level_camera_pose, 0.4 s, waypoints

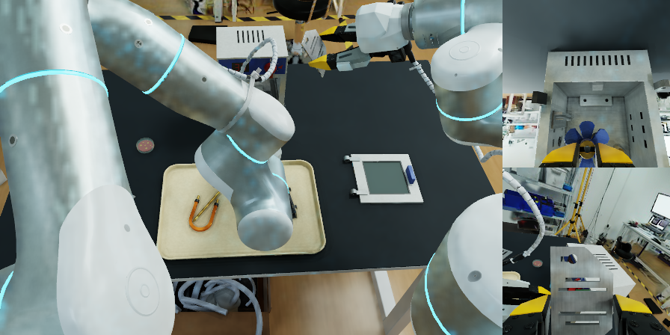R 145 543 743, -81 43 40, 30 -28 91, 61. L 25 714 752, -1 27 96, -100 0 -2, 15. Camera 857, 1 79 62, 100 -1 0
R536636436419543540530472591061 L506679438499527596400500498015

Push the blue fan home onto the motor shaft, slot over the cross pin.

R536636436419543540530472591019 L501677460494524597400500494000
